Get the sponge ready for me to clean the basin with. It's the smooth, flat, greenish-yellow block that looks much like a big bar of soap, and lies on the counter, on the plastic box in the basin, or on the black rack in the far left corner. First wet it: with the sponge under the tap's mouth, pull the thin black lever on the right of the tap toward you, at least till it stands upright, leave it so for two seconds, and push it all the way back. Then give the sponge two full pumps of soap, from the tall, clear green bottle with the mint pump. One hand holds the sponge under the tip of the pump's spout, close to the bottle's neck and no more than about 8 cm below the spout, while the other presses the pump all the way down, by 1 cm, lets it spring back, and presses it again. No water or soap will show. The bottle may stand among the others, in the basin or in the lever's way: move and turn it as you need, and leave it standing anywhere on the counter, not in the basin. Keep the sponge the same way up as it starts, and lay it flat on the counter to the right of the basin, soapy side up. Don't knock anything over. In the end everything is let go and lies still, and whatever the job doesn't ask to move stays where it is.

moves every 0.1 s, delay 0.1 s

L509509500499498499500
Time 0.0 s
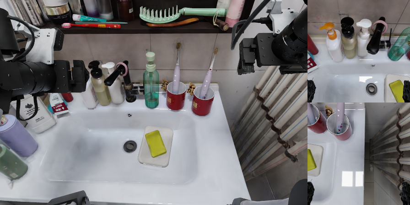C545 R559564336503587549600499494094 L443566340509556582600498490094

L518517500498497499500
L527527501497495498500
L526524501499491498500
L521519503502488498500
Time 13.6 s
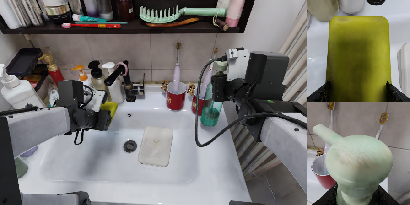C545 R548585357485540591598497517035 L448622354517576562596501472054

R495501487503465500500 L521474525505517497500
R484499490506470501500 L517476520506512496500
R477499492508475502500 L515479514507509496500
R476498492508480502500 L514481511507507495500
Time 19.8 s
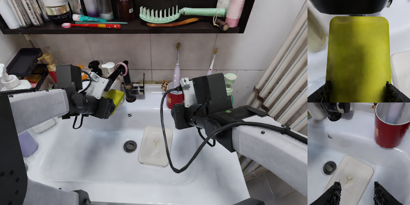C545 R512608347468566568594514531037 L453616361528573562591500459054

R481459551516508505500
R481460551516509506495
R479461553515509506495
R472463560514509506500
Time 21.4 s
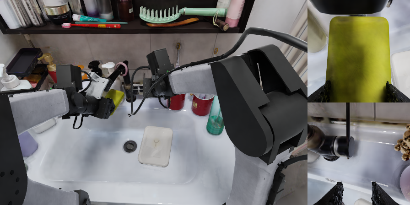C545 R492617382474571565596520517033 L453616361528573562591500459054

R488469536516503504500
R489470535516503504500
R490470534516503504500
R490469534516503504500
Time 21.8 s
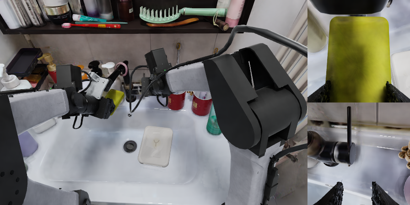C545 R491618385474571566596520517033 L453616361528573562591500459054

R490469534516503504500
R491468533516503504500
R492467531515503504500
R493466529515503504500
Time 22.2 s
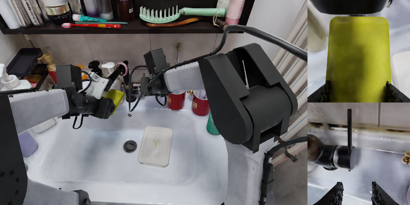C545 R490619387474571566596520517033 L453616361528573562591500459054

R493465528515503503500
R494467526515503503500
R494468525515503503500
R495469525514503503500
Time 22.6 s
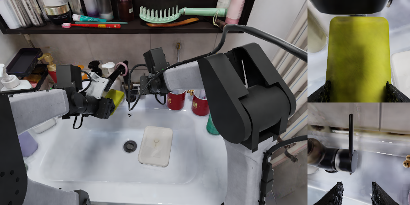C545 R490618388474569567596520517033 L453616361528573562591500459054

R495471523514503503500
R496476518511502503500
R497484511508501502500
R497491507505500501500
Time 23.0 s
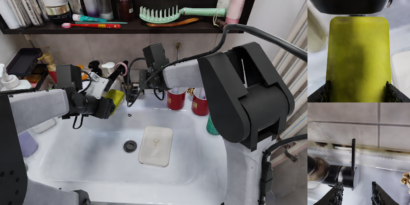C545 R489612393474563574596521516033 L453616361528573562591500459054

R497495504503500501500
R498497501
R498499499
R498500499
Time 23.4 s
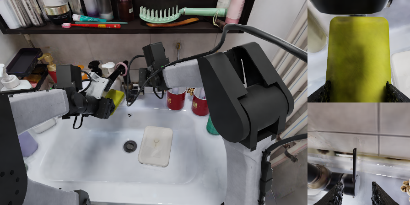C545 R489610394474560576596521516033 L453616361528573562591500459054

R499501498
hold
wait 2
R496506508
R492512517
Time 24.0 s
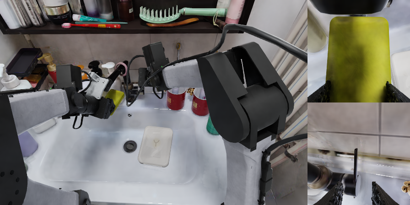C545 R488610395474560576596521517033 L453616361528573562591500459054

R488519528500500500495
R487524532499500500495
R489522529500500500492
R491518526500500500494
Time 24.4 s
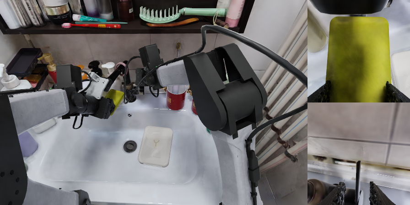C545 R484618404474561575596521517026 L453616361528573562591500459054

R496509516500500500492
R499503510501500501492
R502500503500500500492
R503500502500500500493
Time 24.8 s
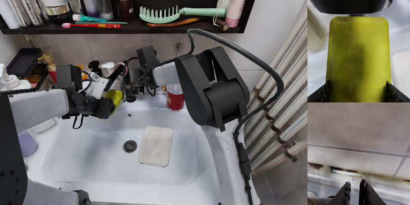C545 R482620408474560575596521517015 L453616361528573562591499459054

R503500502500500500494
R502500502500499501495
R500500501500499501495
R499500501500499501495
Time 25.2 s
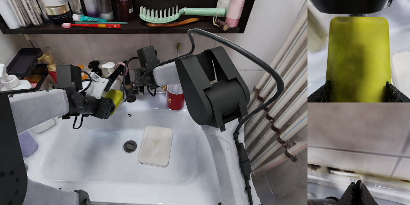C545 R483620408475561576597520515006 L453616361528573562591499459054

R498500500500498500495
R498500500500498500495
R498499500500498500495
R498497497505497499506
R497494493509497498500
R498492488517496496500
R499489483522495493500
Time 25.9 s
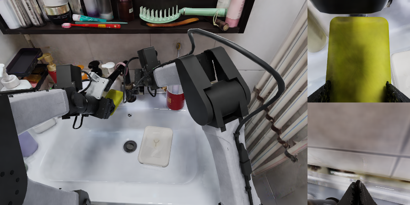C545 R483619408474556579596520517006 L453616361528573562591499459054

R498490480522495492500
R499492479519496490500
R499493479516496489500
R499494477514496488500
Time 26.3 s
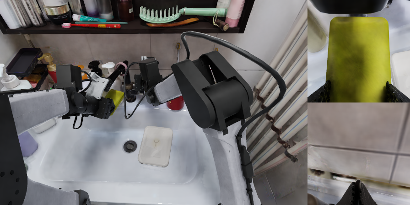C545 R483617405475537589597514521006 L453616361528573562591499459054

R499496476514496487500
R498498475514496487500
R498500475514496487500
R498501476514497487500
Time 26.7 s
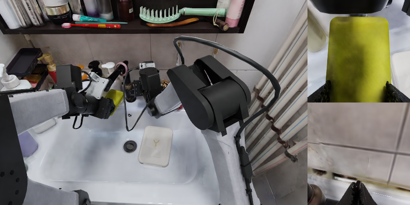C545 R483616401475525593597505525006 L453616361528573562591499459054

R498503476516498490500
R499505477517499493500
R499506478517500496500
R499506481511500497500
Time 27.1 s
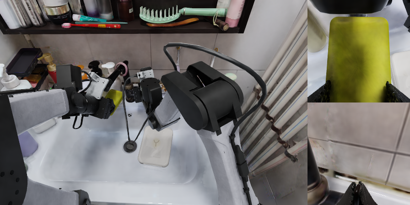C545 R483616397475511596597496526006 L453616361528573562591499459054

R499507482509500498500
R499508482507500499500
R499510481508500500500
R499510482506499500500
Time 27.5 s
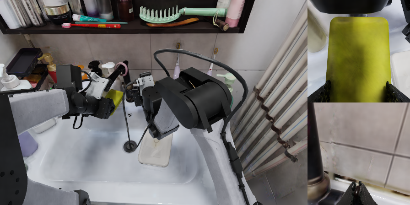C545 R483616395475501597597493525006 L453616361528573562591499459054

R499511482506499501500
R498512482505499501500
R499512483503499501500
R499511484
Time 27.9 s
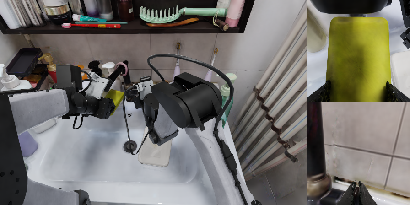C545 R482616394475493597597491524006 L453616361528573562591499459054

R499511485
R499511486
R499511486
R499511486
R499511486
R499511486
R499511486
R499511486
R499511486
R499511486
R499511486
R499511486
R499511486
R499511486
R499511486
R499511486
R499511486
R499511486
R499511486
R499511486
R499511486
R499511486
R499511486
R499508490492499499500
R499504494487499497500
R499502501479499495500
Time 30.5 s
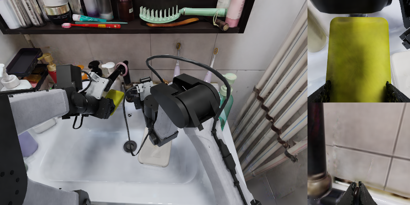C545 R482616394475493597597491524006 L453616361528573562591499459054

R499499507473499493500
R500500509474499496500
R500500510476499499500
R498499510479498502500
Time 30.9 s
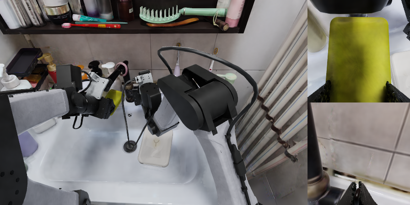C545 R483616396477515596597494524006 L453616361528573562591499459054

R498499511480497503500
R497500511480497503500
R497502510481497503500
R498502509481497503500
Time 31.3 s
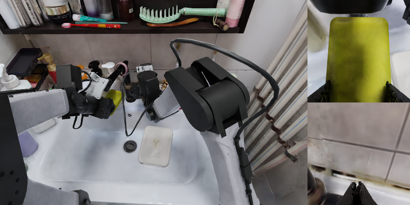C545 R483616401478529593598503522006 L453616361528573562591499459054

R497502508481496504500
R498504510478497504500
R498506512476497505500
R498507511476498505500
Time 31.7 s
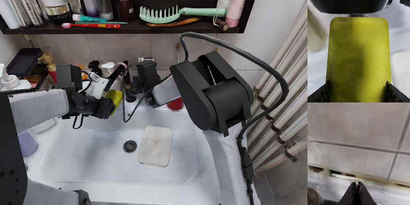C545 R483617404478543588598510520005 L453616361528573562591499459054

R497508511479498506500
R496509513486499506500
R495511515491499505500
R495510514496499504500
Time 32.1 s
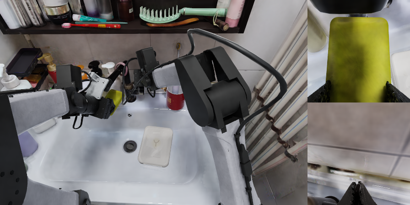C545 R483620408477560576597518515005 L453616361528573562591499459054

R494510512499498503500
R494507509501497501500
R494507509501497501500
R494507509502497502500
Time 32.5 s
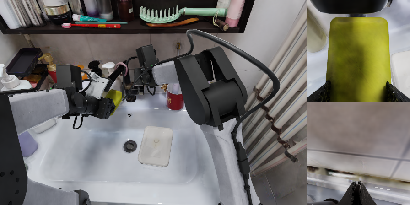C545 R483621409477562575597519514005 L453616361528573562591499459054

R494506509502497502500
R495503504503497502500
R496500499503497502500
R496500499503497502525
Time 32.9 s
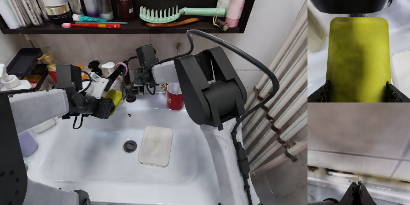C545 R483621409477563575597519514005 L453616361528573562591499459054

R497500500503497502525
R498502498501497501516
R501507496
R502509494
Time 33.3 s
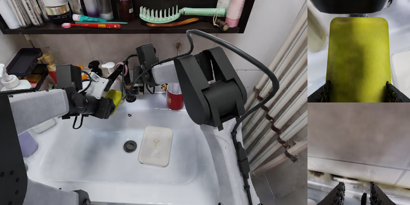C545 R482618410474559577596521516030 L453616361528573562591499459054

R502509495
R506501485
R510489476
R513476468
